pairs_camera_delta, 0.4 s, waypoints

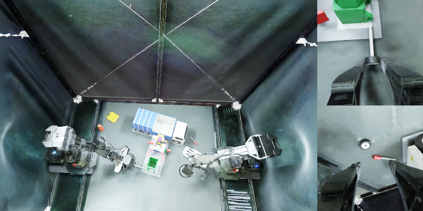R 222 297 1159, 9 11 99, -82 -55 14, 45. L -160 373 1183, 65 51 56, -30 85 -44, 27. Camera 1257, 3 -44 -90

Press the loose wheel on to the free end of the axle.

R: position x=+18 y=+7 z=+39 rotation rx=-7.4 ry=+0.9 rz=+0.4 grip=-1 | L: position x=+0 y=+0 z=+0 grip=-27
